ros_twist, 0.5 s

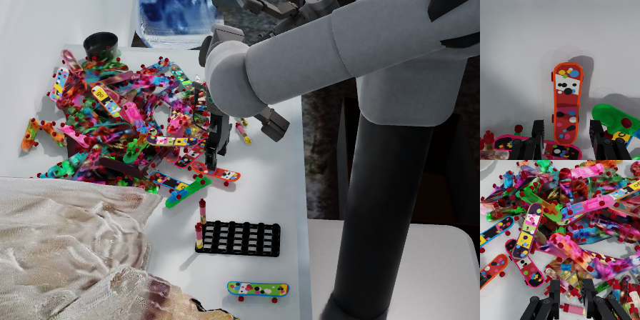R 314 -255 153, 80 33 -50, 37 -93 0, 21. L 321 -92 61, 8 -3 -100, 32 95 0, 43. Camera 213 945 1010, 4 -74 -68, -100 -6 0

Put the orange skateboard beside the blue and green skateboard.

right_twist: {linear: {x: 0.000, y: 0.000, z: 0.000}, angular: {x: 0.00, y: 0.00, z: 0.00}}
right_gripper: {position: 0.022}
left_twist: {linear: {x: -0.021, y: 0.009, z: -0.080}, angular: {x: 0.00, y: 0.00, z: 0.00}}
left_gripper: {position: 0.043}
